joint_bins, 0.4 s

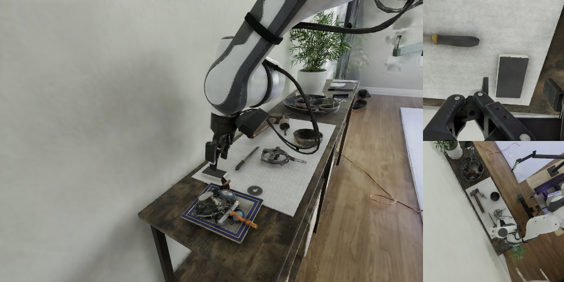R joints 8 40 -12 -104 21 153 -22, 685 -42 56, 17 2 -98, -6 100 1, 66. Camera 384 427 408, 50 -74 -45, -84 -53 -7

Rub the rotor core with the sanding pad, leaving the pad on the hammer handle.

128 130 128 129 129 130 129 190
